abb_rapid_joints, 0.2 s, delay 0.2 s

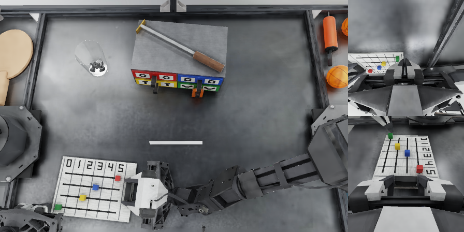R joints 19 37 11 -127 26 141, -126 124 19, 7 86 -50, 100 -8 1, 43. L joints -59 -1 45 12 61 30, -164 320 27, 31 -3 -95, 10 99 1, 0. Camera -127 -1 688, 29 1 -96, 0 -100 -1
T_ROB_R: MoveAbsJ [19.2,37.1,11.5,-126.8,26.1,141.4], vmax, fine, tool0;
T_ROB_R: g_MoveTo 43.4;
T_ROB_L: MoveAbsJ [-59.0,-0.5,45.5,12.2,60.5,29.9], vmax, fine, tool0;
T_ROB_L: g_MoveTo 0.0;

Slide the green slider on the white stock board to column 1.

T_ROB_R: g_MoveTo 0.0;
T_ROB_L: MoveAbsJ [-55.3,1.8,42.6,13.1,60.6,33.0], vmax, fine, tool0;
